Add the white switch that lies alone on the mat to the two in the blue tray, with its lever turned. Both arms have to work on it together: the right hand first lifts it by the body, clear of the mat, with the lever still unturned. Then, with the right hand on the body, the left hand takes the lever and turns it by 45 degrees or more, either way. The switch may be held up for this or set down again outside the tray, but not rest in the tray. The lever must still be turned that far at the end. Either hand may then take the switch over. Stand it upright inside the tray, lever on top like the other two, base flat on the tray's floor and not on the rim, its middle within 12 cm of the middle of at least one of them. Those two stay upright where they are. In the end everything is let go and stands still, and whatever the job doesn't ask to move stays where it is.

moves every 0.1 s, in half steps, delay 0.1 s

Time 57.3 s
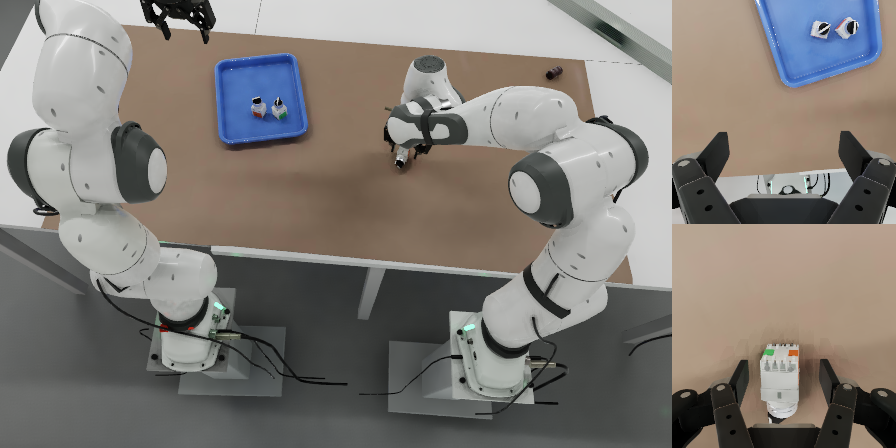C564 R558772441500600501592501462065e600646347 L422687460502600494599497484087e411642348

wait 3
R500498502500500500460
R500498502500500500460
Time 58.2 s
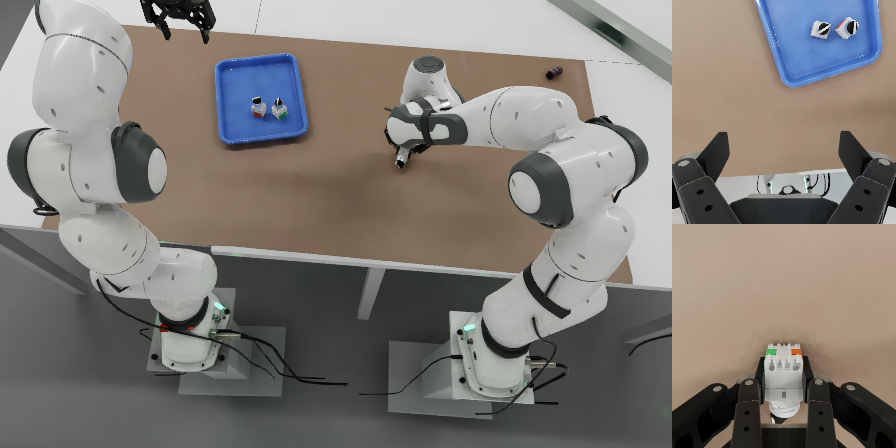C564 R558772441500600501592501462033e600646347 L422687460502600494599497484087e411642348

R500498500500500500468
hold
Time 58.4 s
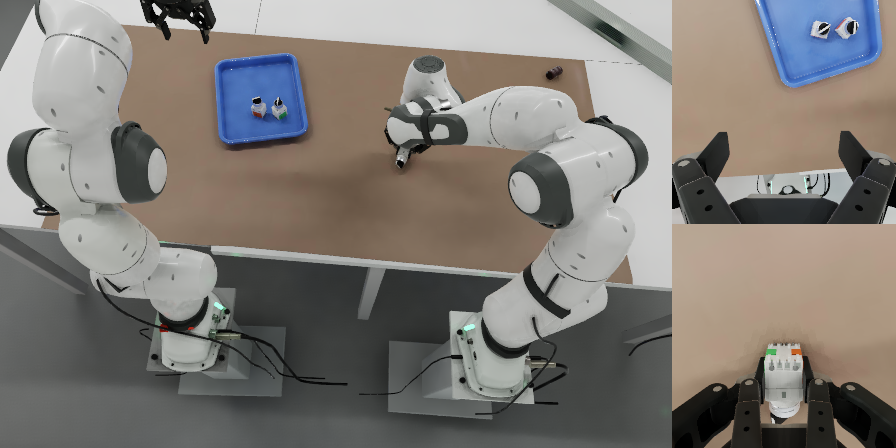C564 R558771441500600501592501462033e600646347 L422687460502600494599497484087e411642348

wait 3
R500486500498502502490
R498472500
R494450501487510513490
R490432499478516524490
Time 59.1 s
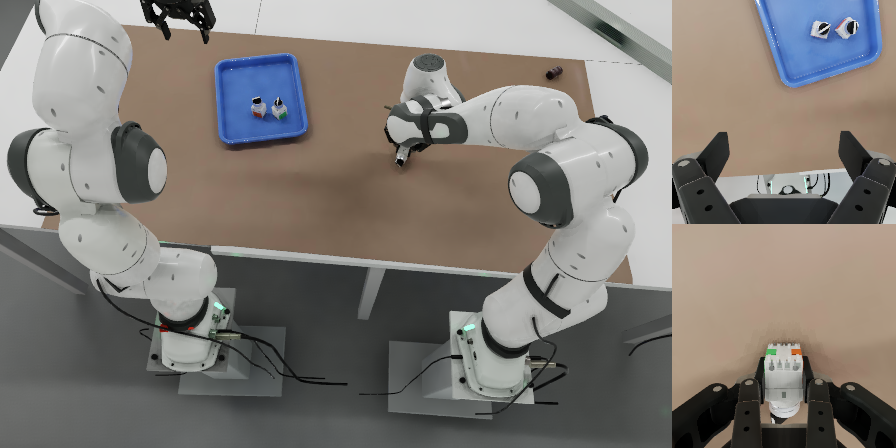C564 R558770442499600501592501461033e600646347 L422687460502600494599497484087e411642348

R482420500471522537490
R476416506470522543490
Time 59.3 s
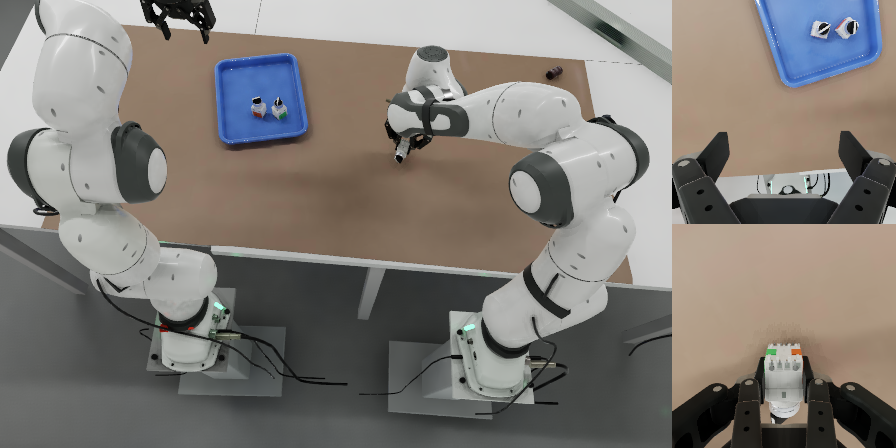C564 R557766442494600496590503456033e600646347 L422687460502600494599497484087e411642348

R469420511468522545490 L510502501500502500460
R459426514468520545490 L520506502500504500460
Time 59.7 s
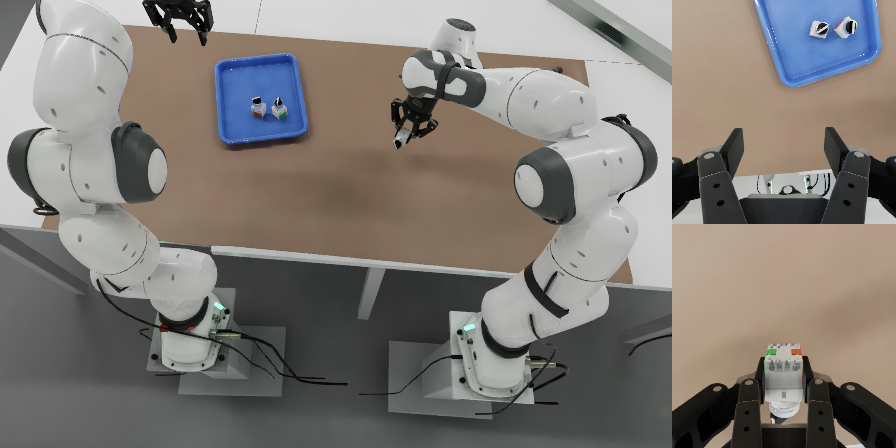C564 R554754443474595483581512443033e603646348 L423687460502600494599497483059e411642348

R435456532468520547490 L583526512502516500485
R433462536470520545490 L592532514504518500492
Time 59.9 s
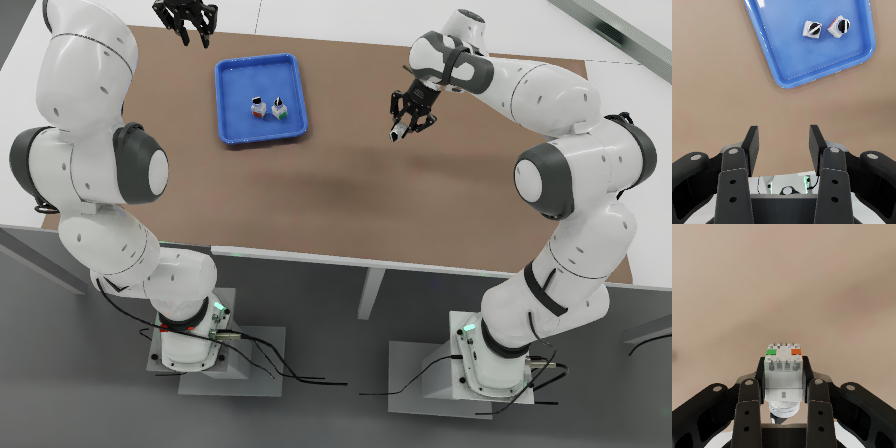C564 R549748445461589477575516436033e604648352 L429688460502600494598497478036e412642348

R445472531475514536490 L572528513504512500500
R443472531475516536490 L572530513504512500500
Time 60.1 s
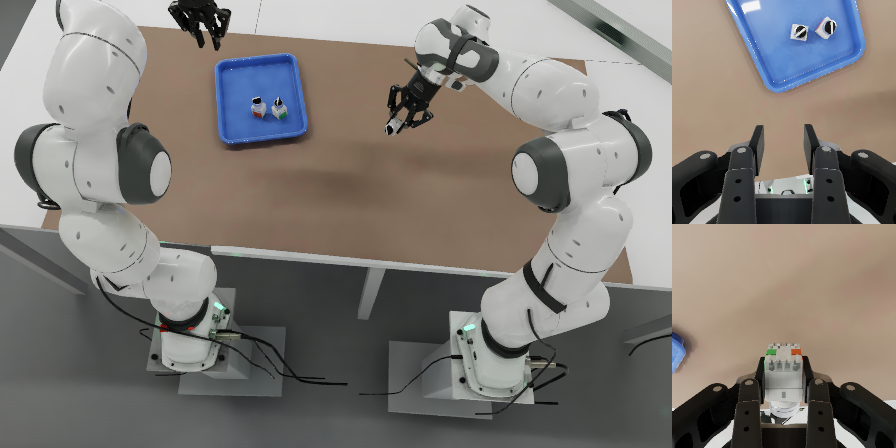C564 R546747446454585474571518432033e604649354 L435690460501600494597497475036e413642349

R437468530473518539490 L571530511504512500500
R444468525479516534490 L559524511504510500500
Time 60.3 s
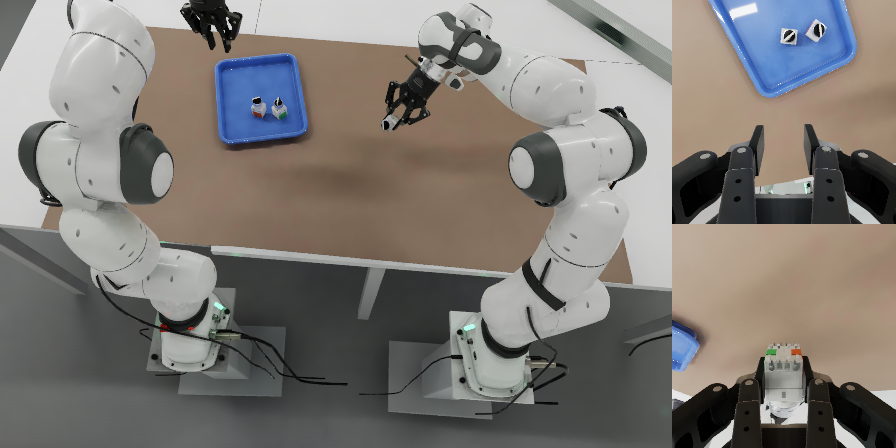C564 R542745449445579471566519427033e604652358 L441692461501600495595497470036e414642350

R442468529477516536490 L567526512504512500500
R437466532475518538490 L574530513504512502500
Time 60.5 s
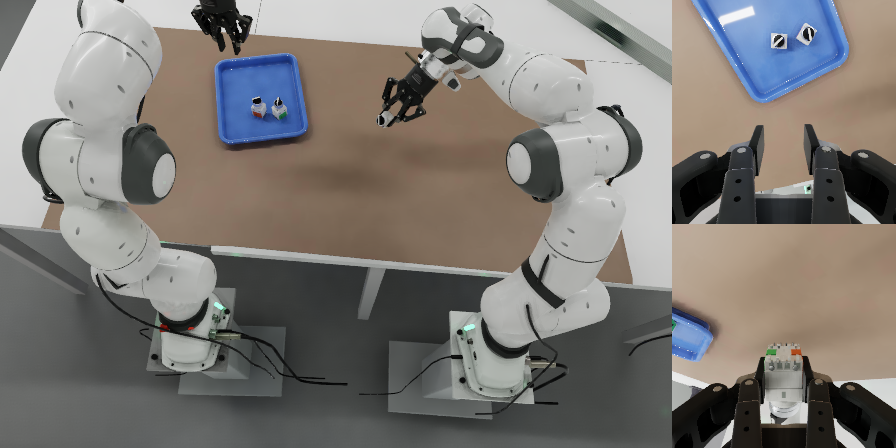C564 R540744450439574470562520424033e605654361 L446694462501600495594497467036e414643351

R444468527477516534490 L561526512504510502500
R441470532475516536490 L570530514504512502500
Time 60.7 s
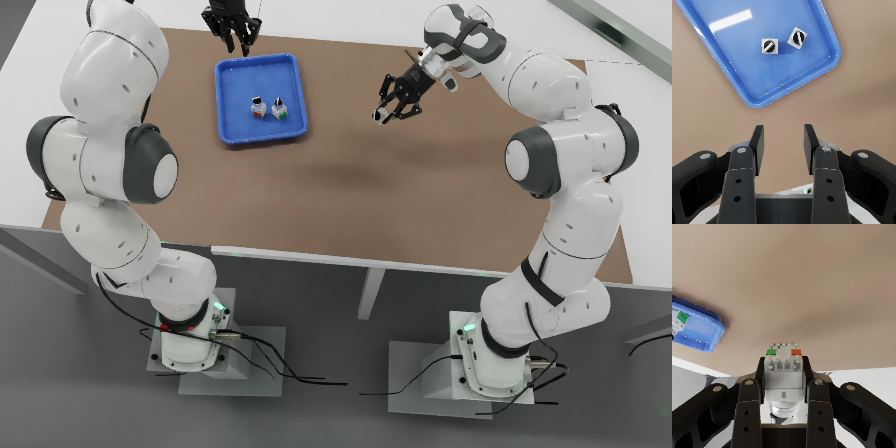C564 R537743451434569469558520421033e605655363 L450695462501600496593497464036e415643351

R437468534474518541490 L572532515504512502500
R442470529479516536490 L557526513504510502500
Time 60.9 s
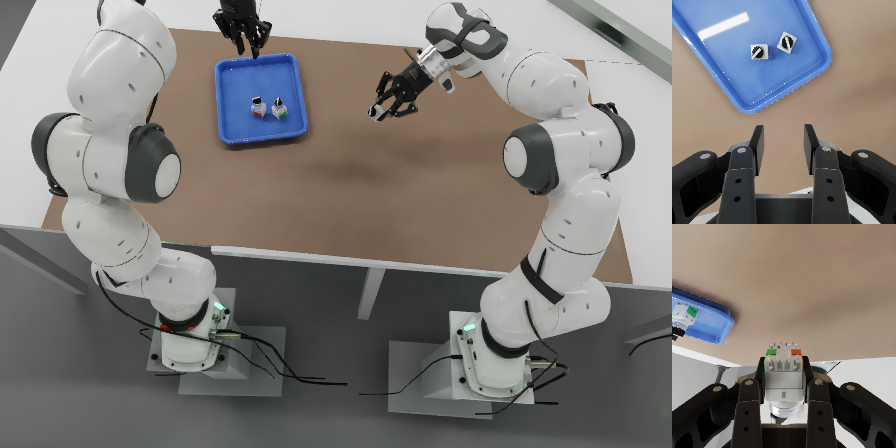C564 R532741453427561468552519417033e605657366 L457698462502600496592497460036e416643353

R443472533477518538490 L564528514504512504500
R439468536476520540490 L570530518504512504500
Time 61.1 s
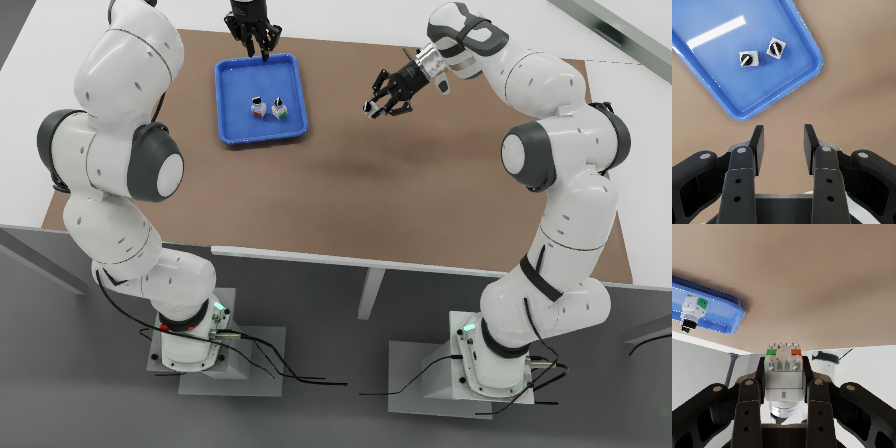C564 R530741455423556469548518414033e605659368 L461700462502600496590497457036e417644354

R447468531477516536490 L558524517504510504500
R445470533477518538490 L566524520504512504500
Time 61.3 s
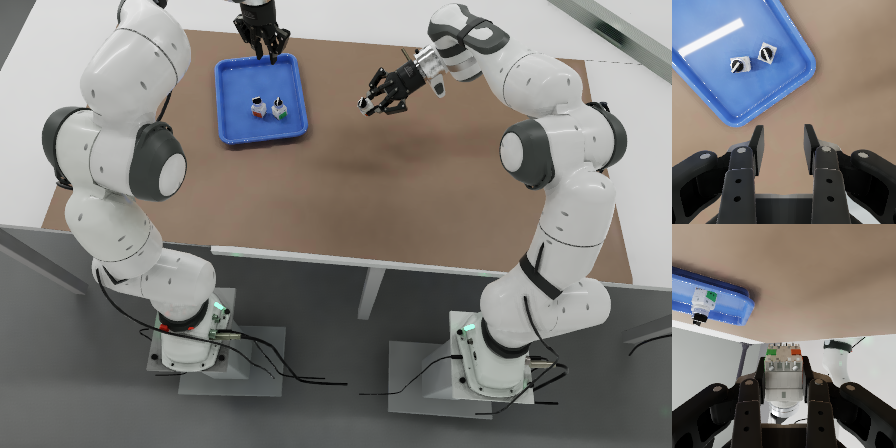C564 R526740457418549470543517411033e606661370 L466702462502600496589497454036e418644355

R439468538476520540490 L572524523506512503500
R449470533479516536490 L561516525506510503500
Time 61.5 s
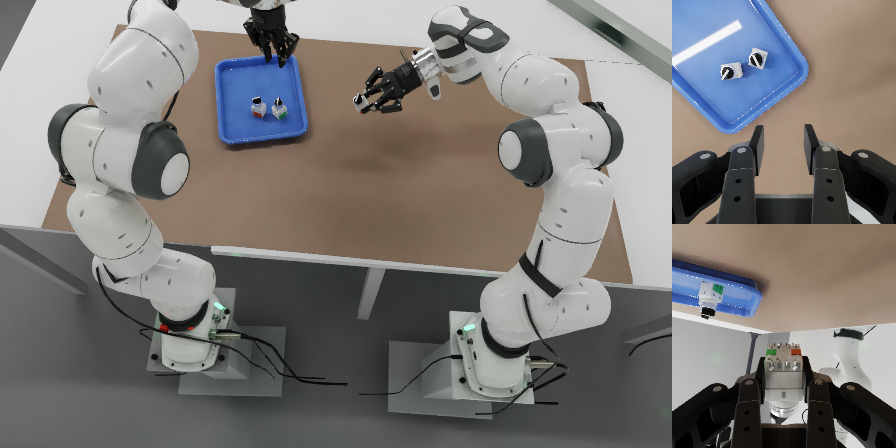C564 R521739459413539471537515408033e606663372 L472705463501600497587497450036e420645357

R447474537477518536490 L563516524506510503500
R449474539477518536490 L559512525506510501500
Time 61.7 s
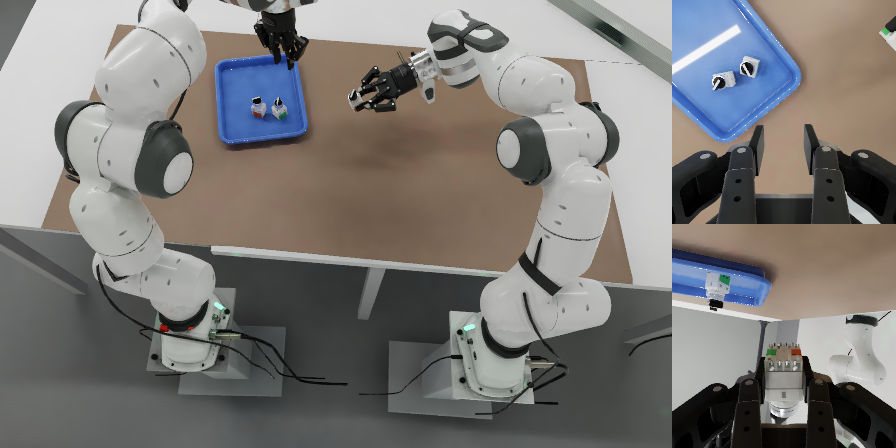C564 R518738460409532473532512406033e606665374 L477707463501600497585498447036e421646359

R451472539479518536490 L555510525506508501500
R455476536481518534490 L548508524504506502500
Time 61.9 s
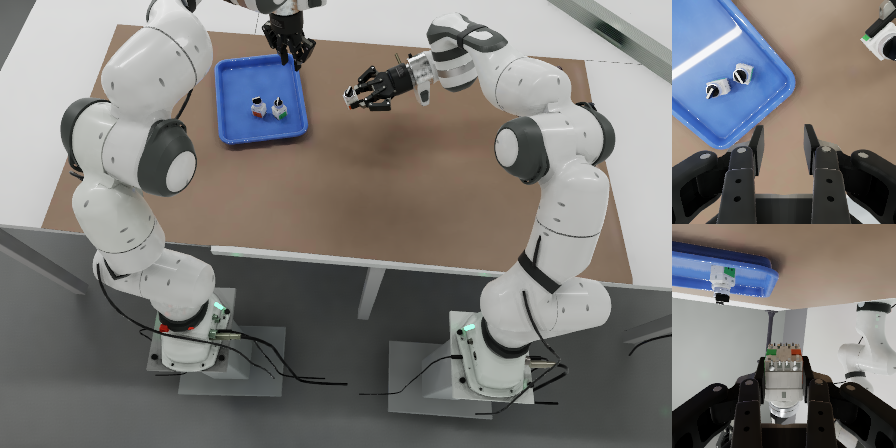C564 R515738462406525475528509404033e606667376 L481708464501600498583498445036e422646360

R459476536483516532490 L538506523504506504500
R465476535484516528490 L532502521504504504500
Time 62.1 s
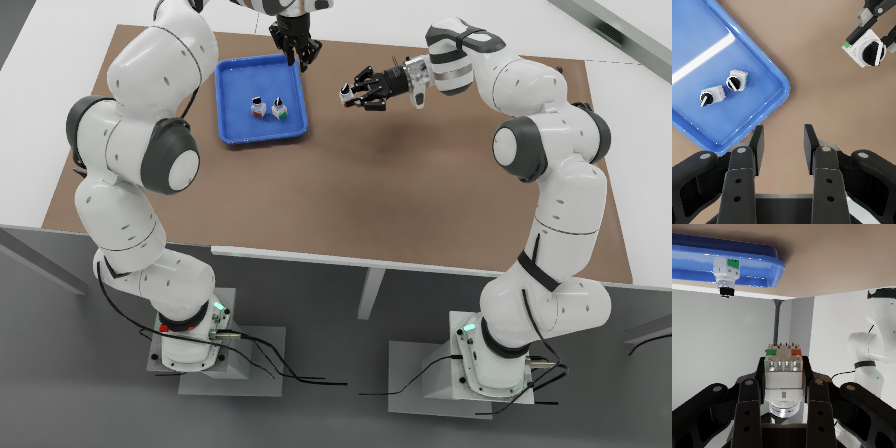C564 R512737463405520476525507404033e606669377 L484709464501600498582498443036e423647361

R469478533486514525490 L526500520
R473478533488514523490 L522500518
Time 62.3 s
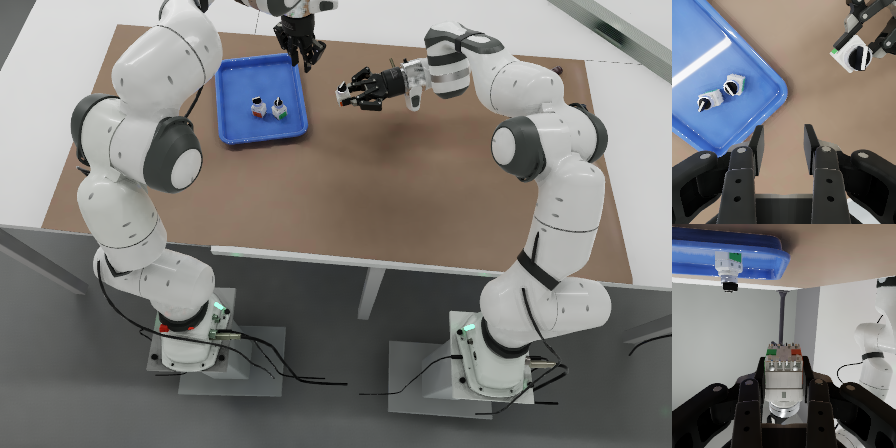C564 R510737464404514478523505403033e606670379 L486709464501600498581498442036e424647363

R481480528492512519490 L516498517
R482480528494512517490 L516498517504500502500
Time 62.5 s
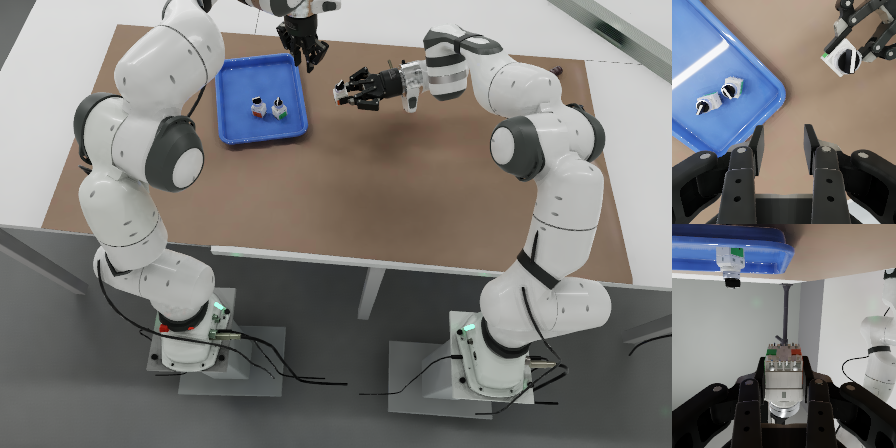C564 R508737465403511479521503402033e606672379 L487710464501600498581499441036e424648363

R482480528492512517490 L516498517
R479478530492512519490 L518498516
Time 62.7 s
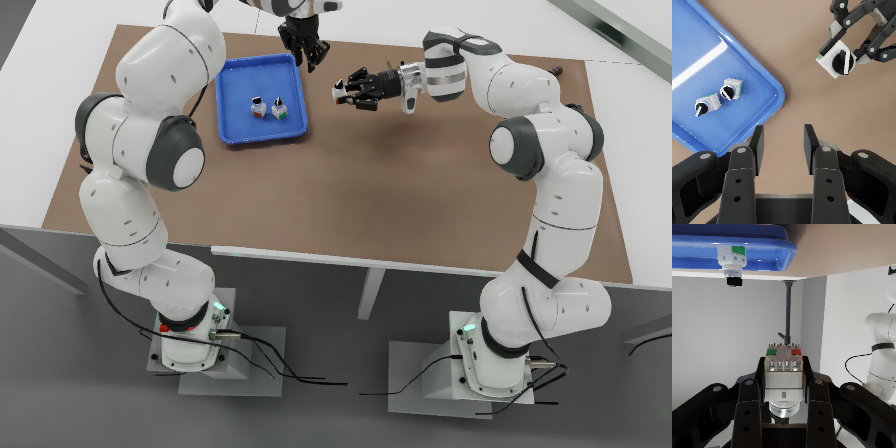C564 R508737465402509480520502402033e606672380 L488710465501600498581498441036e424648364

R482480528492512517490 L516498517
R488484525495510514490 L512498517
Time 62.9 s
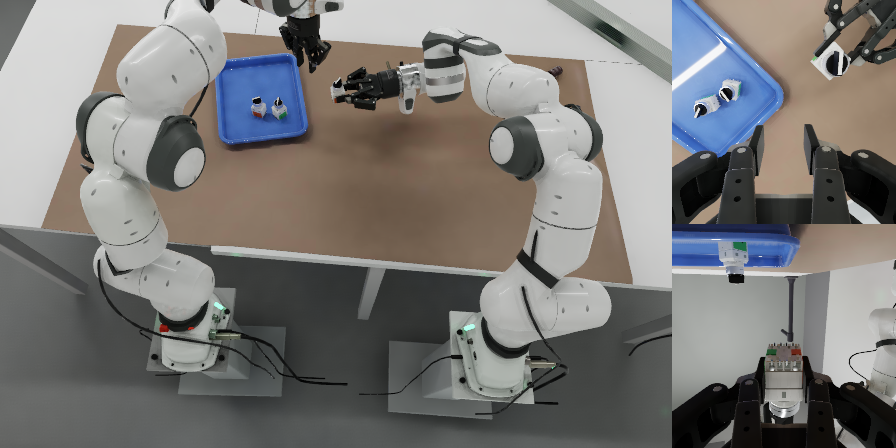C564 R506736466402506482518500402033e606673380 L489710465501600498580498440036e425648364

R492484523497508512490 L510498517
R494482521497508512490 L508496517
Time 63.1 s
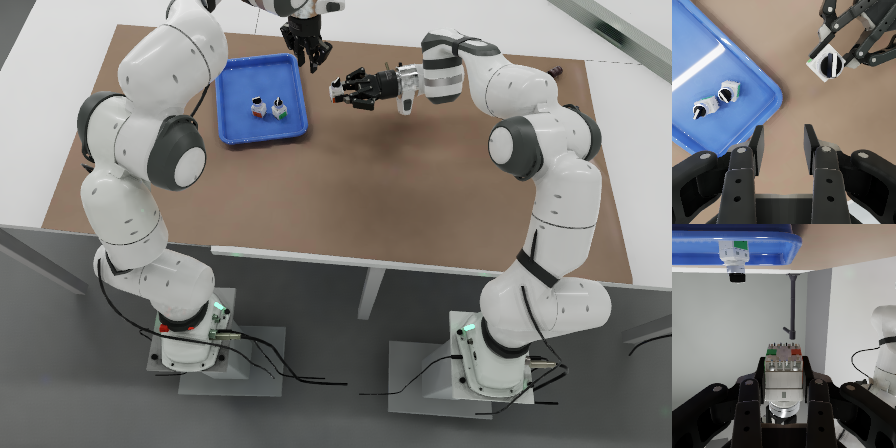C564 R506737466402505482518500402033e606673381 L489710465501600499580499440036e425648365

R494480521497508512490 L507496513
R494480521497508512490 L505498510
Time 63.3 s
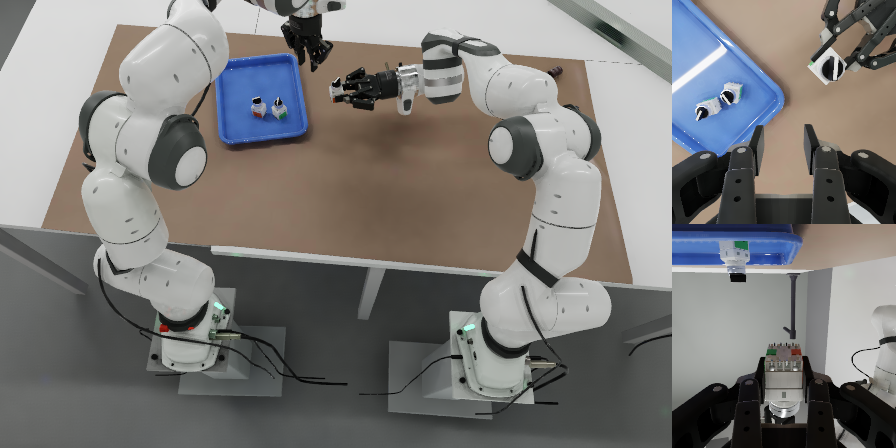C564 R506736467402505483517500402033e606673381 L489710466500600500581500441036e425649365

R497486516499506508490 L502500504
R499494510501504506490
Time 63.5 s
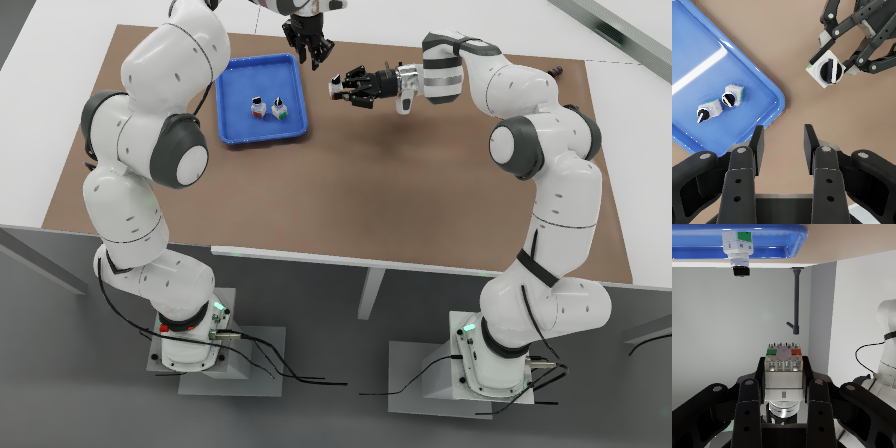C564 R505735468401502484516499401033e606674381 L490710467500600500581500441036e426649366

R499498506
hold
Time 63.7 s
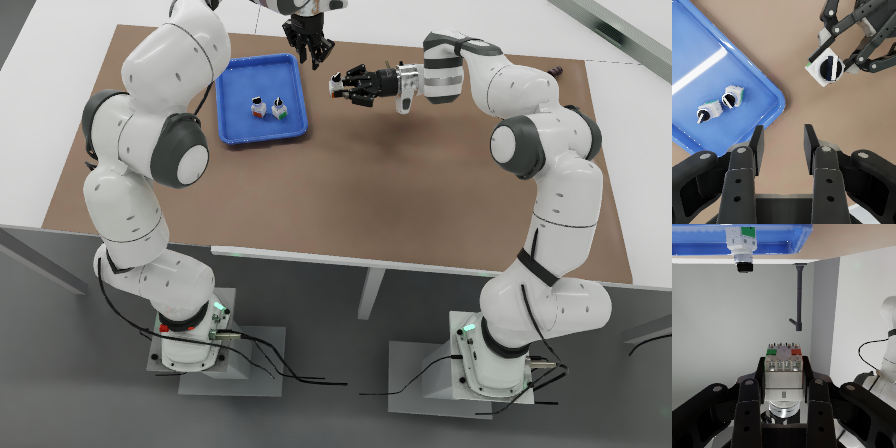C564 R505734469401500486514499401033e607674381 L490710467500600500581500441036e426649366

hold
hold
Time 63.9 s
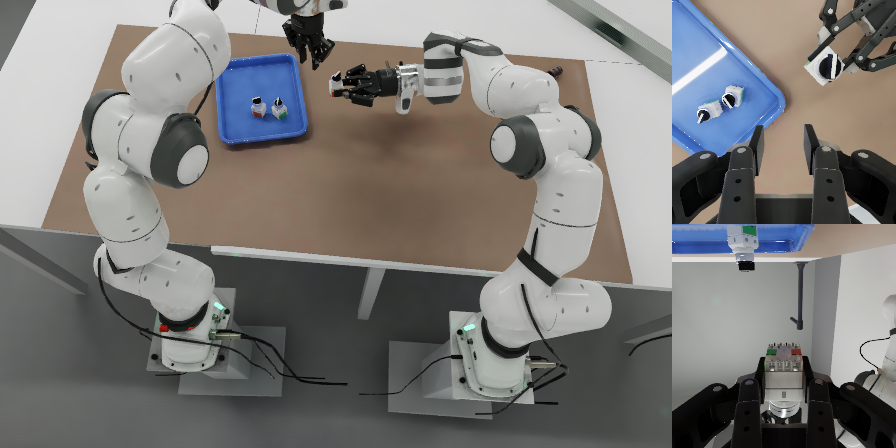C564 R505734469401500486514499401033e607675382 L490710467500600500581500441036e426649366

hold
hold
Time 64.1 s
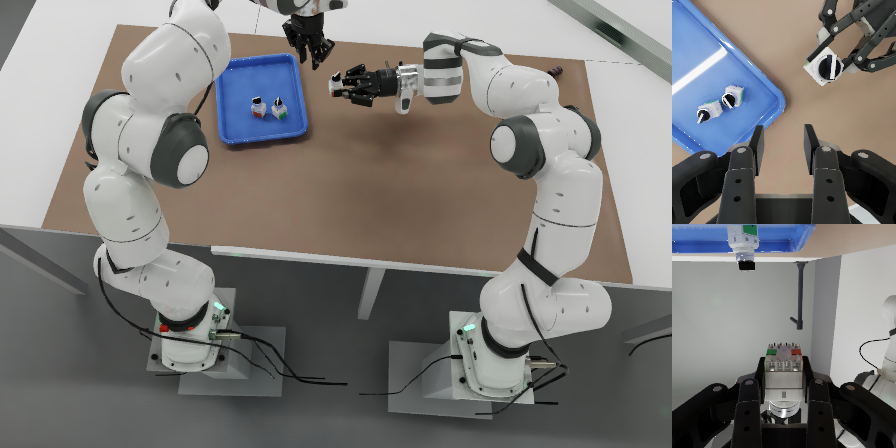C564 R505734469401500486514499401033e607675382 L490710467500600500581500441036e426649366

hold
hold
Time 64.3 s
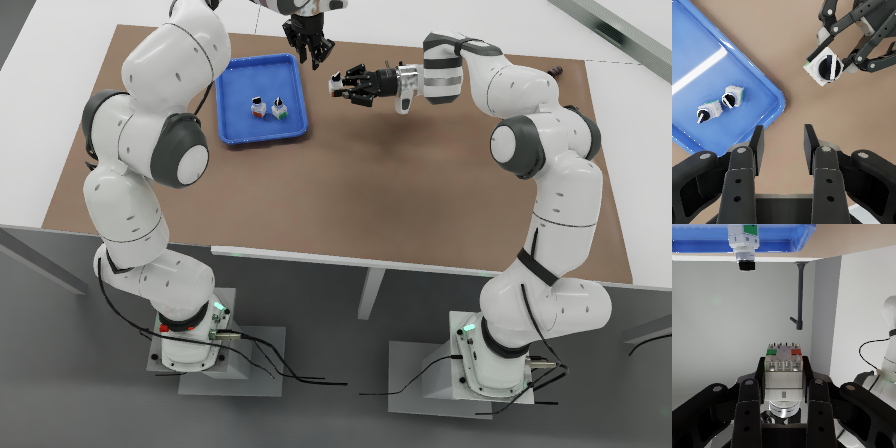C564 R505734469401500486514500401032e607675382 L490710467500600500581500441036e426649366

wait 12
L512500499500502500500
L526502502
L553506507
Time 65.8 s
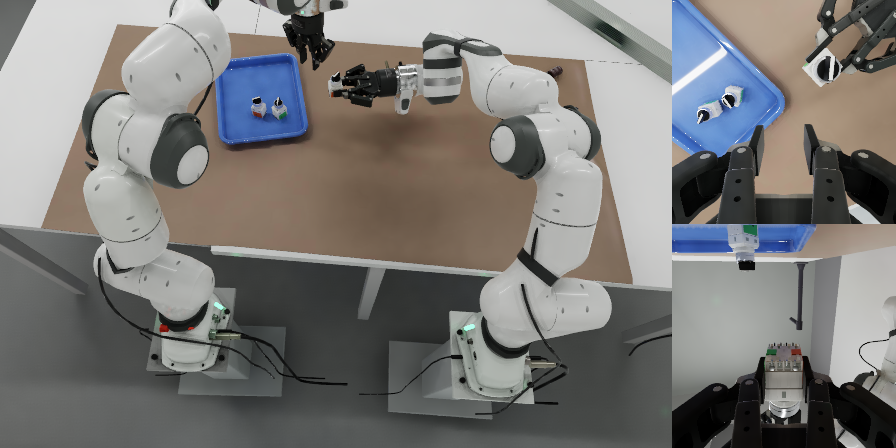C564 R505734469401500486514500401032e607675382 L491710466500600500581500441036e426649366

L578512513
L576514519
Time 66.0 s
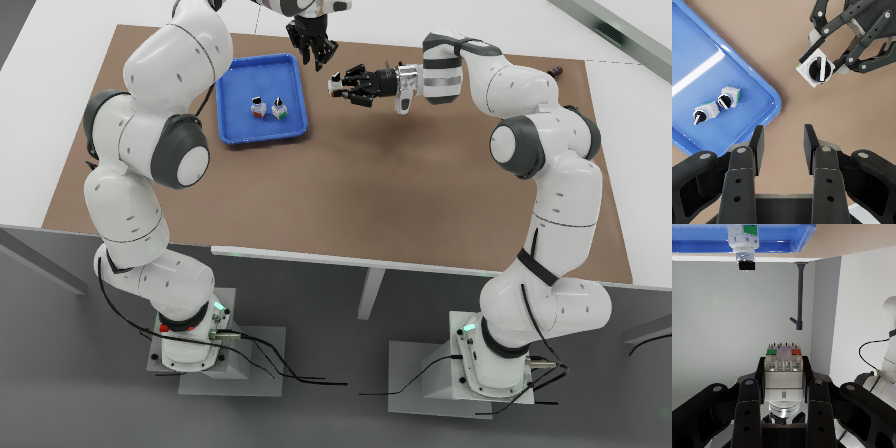C564 R505734469401500486514500401032e607675382 L493710466500600501580501441036e427650366

L577526527
L567534530
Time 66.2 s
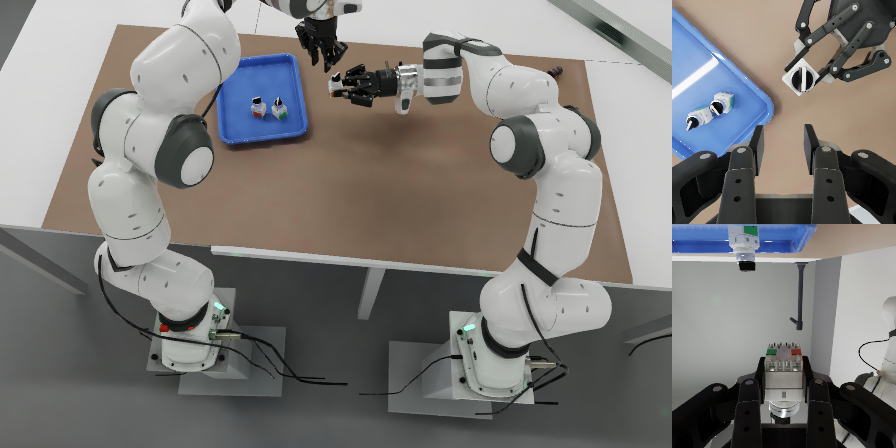C564 R505734469401500486514500401032e607675382 L499710465500600502580501440036e429651368

L555534529
L543536526
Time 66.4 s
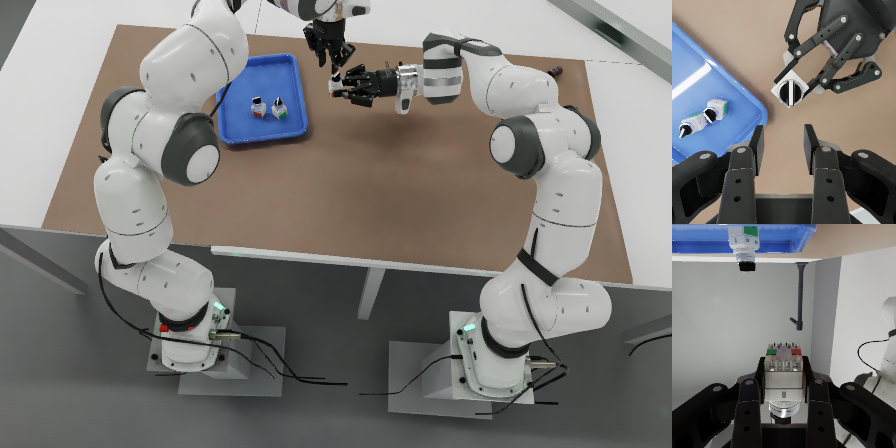C564 R505734469401500486514500401032e607675382 L504713466500600501580501440036e431653371

L530536523
L522534520
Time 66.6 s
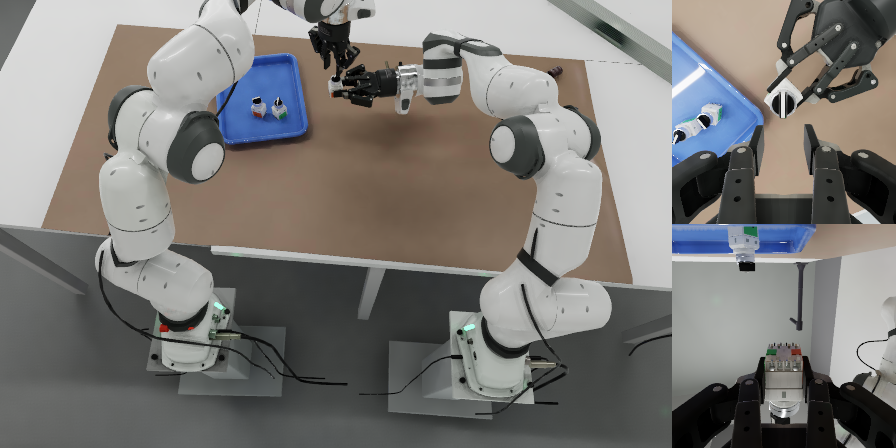C564 R505734469401500486514500401032e607675382 L505715467499600500580501440036e432654372

L518524520
L516522519
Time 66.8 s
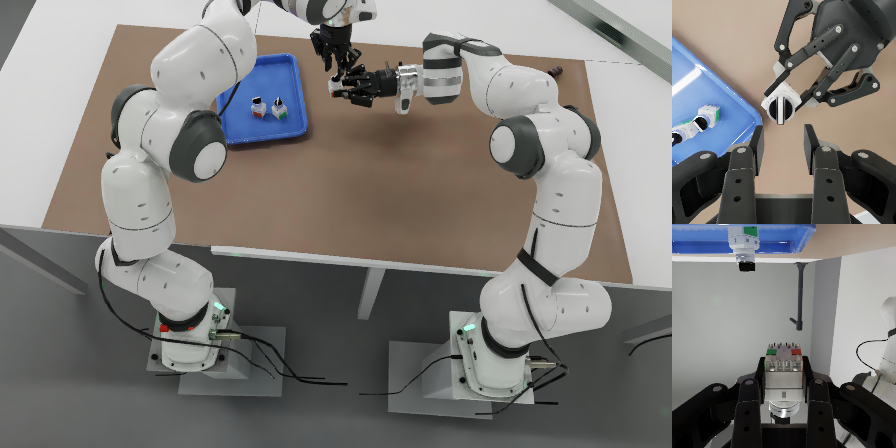C564 R505734469401500486514500401032e607675382 L506717467499600500580501440036e433655373

L516524517
L513526515
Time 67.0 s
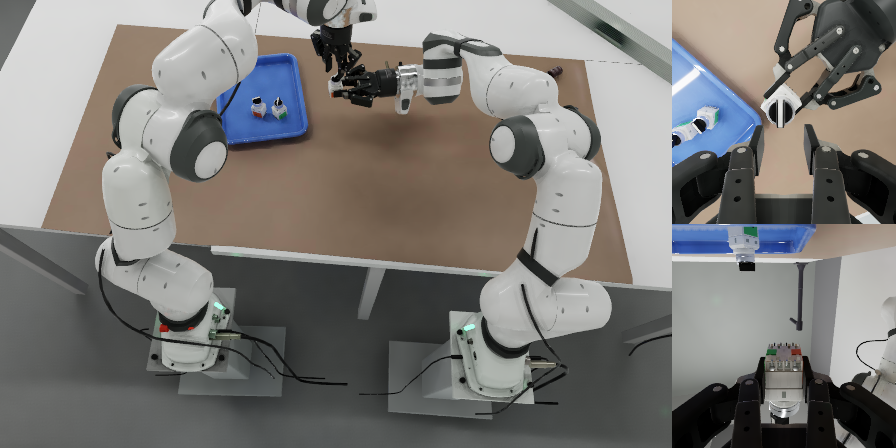C564 R505734469401500486514500401032e607675382 L506718467499600500580500440036e433655373

L513526515
L511530513
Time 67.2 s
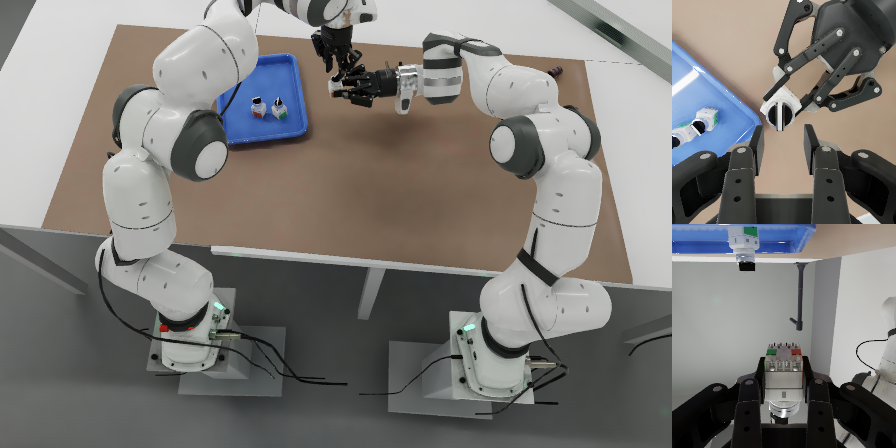C564 R505734469401500486514500401032e607675382 L507719468499600500580500440036e433655374

L509530513
L509526511
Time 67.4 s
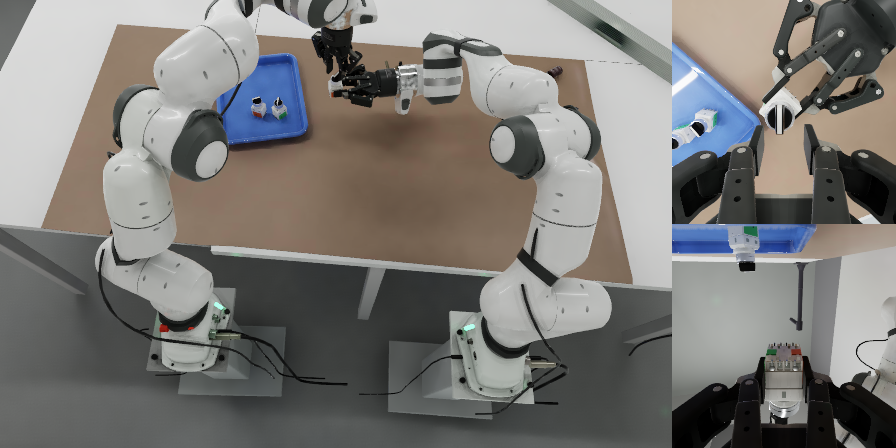C564 R505734469401500486514500401032e607675382 L507720468499600500580500440036e433655374

L509522511
L507516511
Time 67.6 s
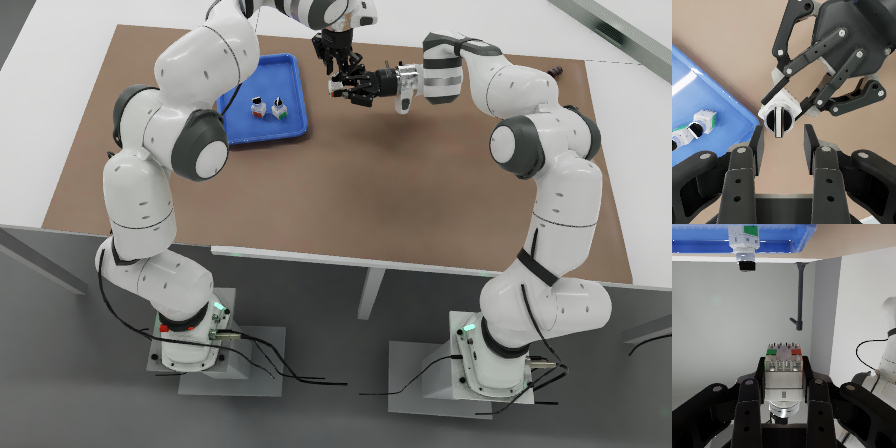C564 R505734469401500486514500401032e607675382 L507721468499600500580500440036e433655374

L507514511
L507514511
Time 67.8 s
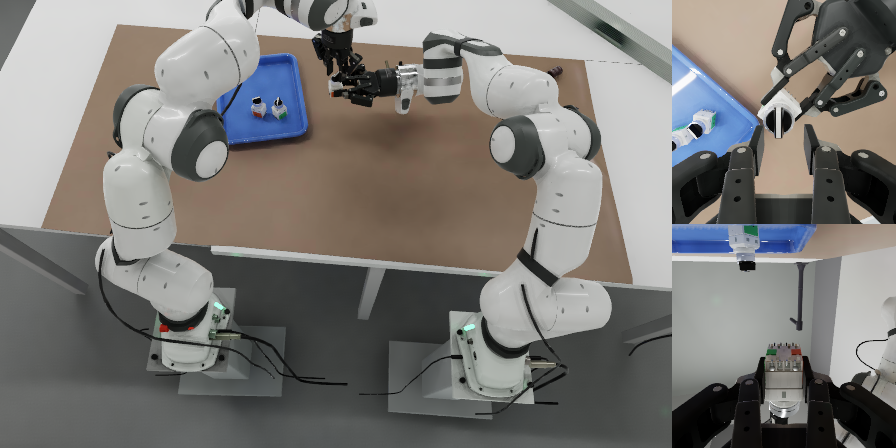C564 R505734469401500486514500401032e607675382 L507721468499600500580500440036e433655374

L507514511
L507512511
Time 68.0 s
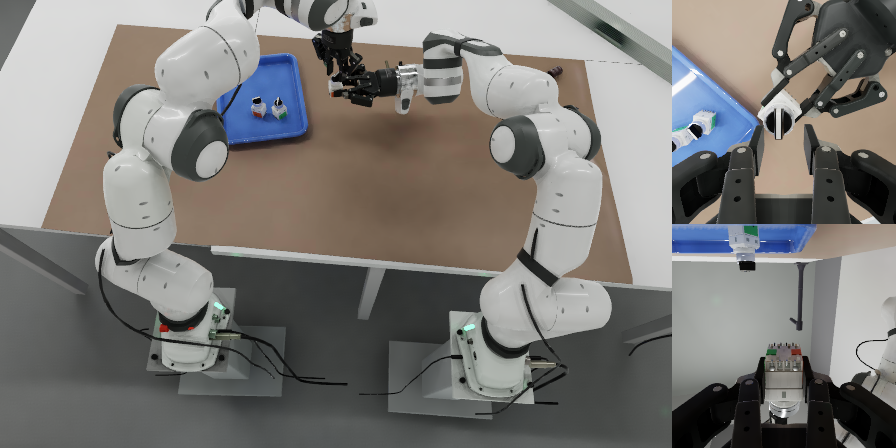C564 R505734469401500486514500401032e607675382 L507721468500600500580500440036e433655374

L505510508
L505504506
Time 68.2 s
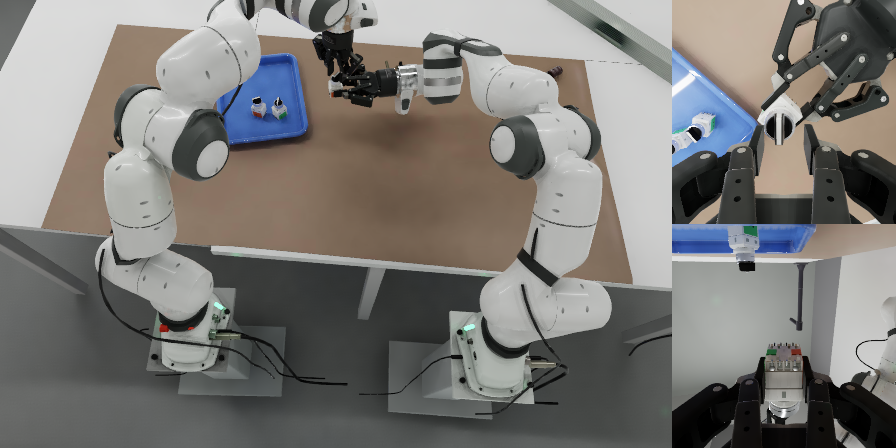C564 R505734469401500486514500401032e607675382 L508722469500600500580500441036e433656374

L502500504
L502496502
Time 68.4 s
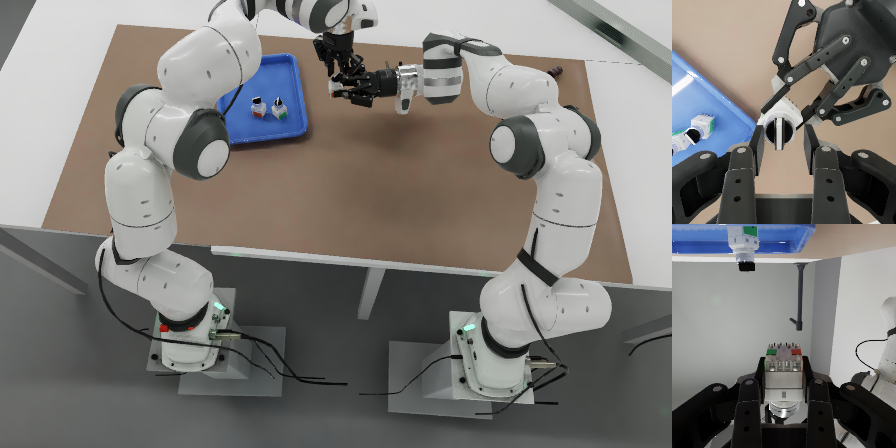C564 R505734469401500486514500401032e607674382 L508723469500600500580500441036e433656375

L502494502
L502494502
L500494502
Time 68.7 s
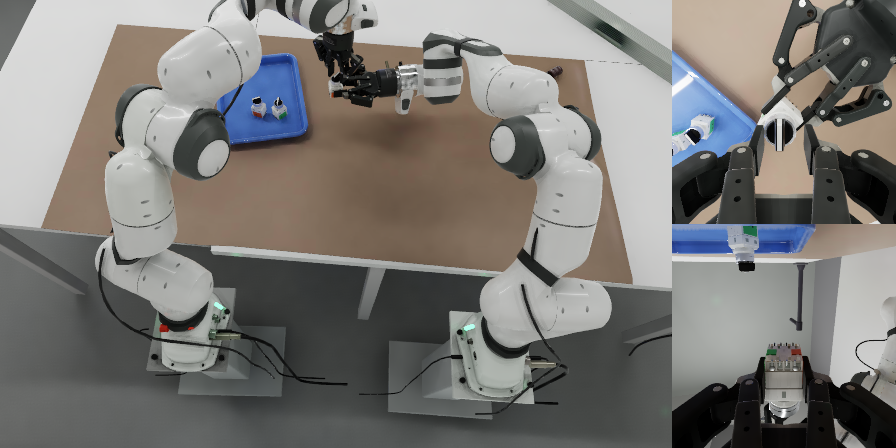C564 R505734469401500486514500401032e607674381 L508723469500600500581500441036e433656375

hold
hold
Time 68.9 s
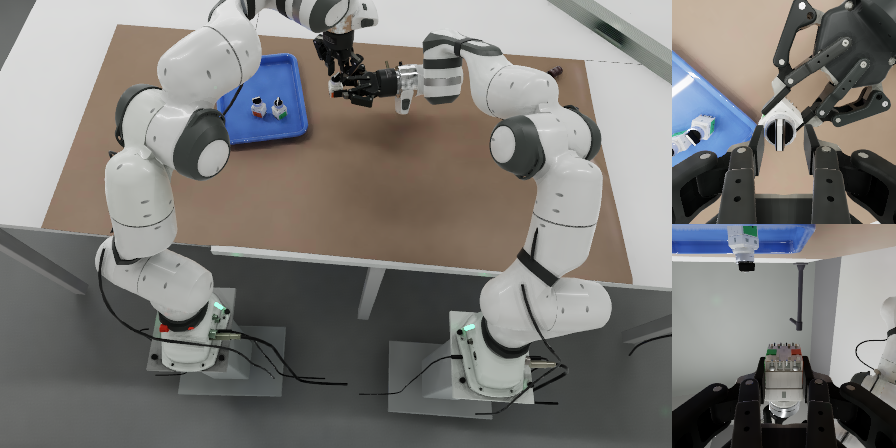C564 R505734469401500486514500401032e607674381 L508723469500600501581500441036e433656375

hold
L500502498498502500464
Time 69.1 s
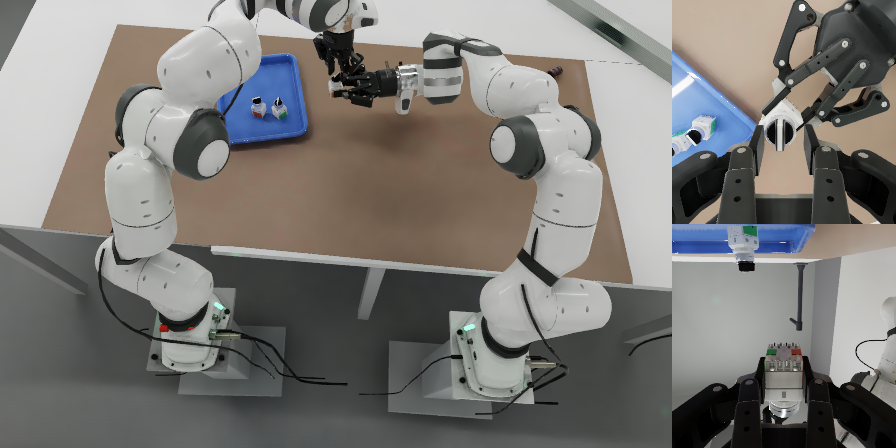C564 R505734469401500486514500401032e607674381 L508722469500600501581500441036e433656375

L500502498498502500464
L500502498498502500466
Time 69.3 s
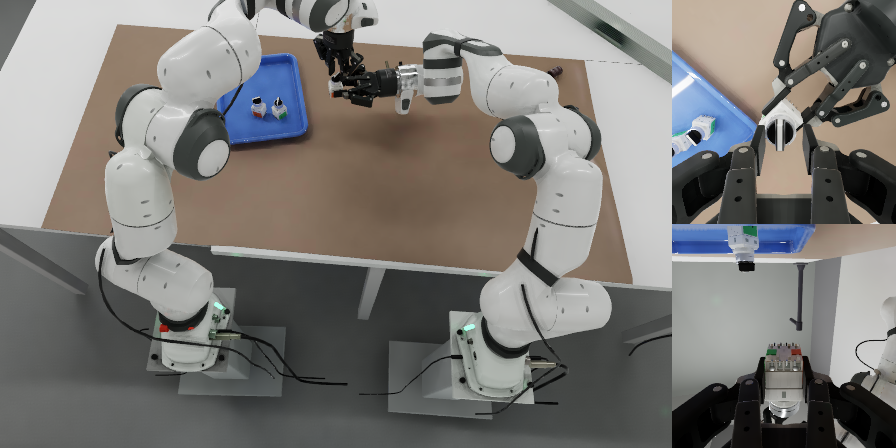C564 R505734469401500486514500401032e607674381 L508723469500600501581500441016e433656375

L498500498498502500484
L504500496498502500493
